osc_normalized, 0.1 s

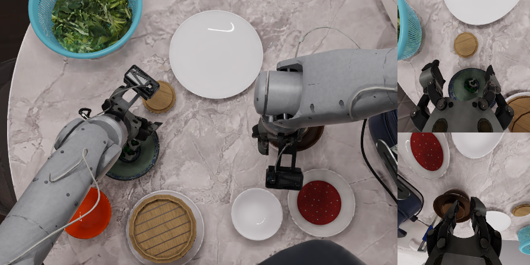R 335 -217 132, -16 2 -99, 53 85 -7, 25. L 545 1 90, 34 -48 -81, -90 -42 -12, 96. Camera 225 19 1153, 20 -10 -98, -46 -89 0

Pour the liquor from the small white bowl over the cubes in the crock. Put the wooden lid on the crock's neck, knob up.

[-0.071, 0.135, -0.034, 0.000, 0.058, 0.047, 0.60, 0.058, -0.074, -0.054, -0.064, 0.020, 0.167, -0.61]
